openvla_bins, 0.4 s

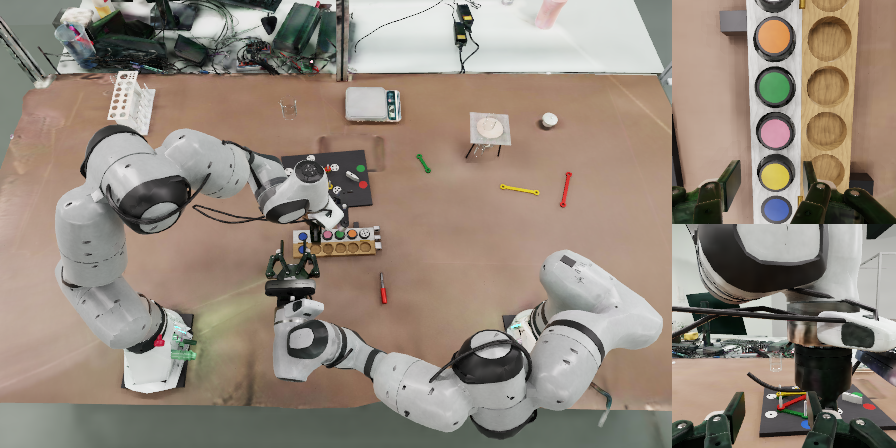R -114 54 1225, -3 -89 45, 100 -3 0, 56. L -59 27 1392, 0 45 89, 5 89 -45, 55. Camera 1286, 0 -45 -89

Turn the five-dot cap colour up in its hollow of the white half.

128 128 128 128 128 128 162 172 124 123 128 128 128 163
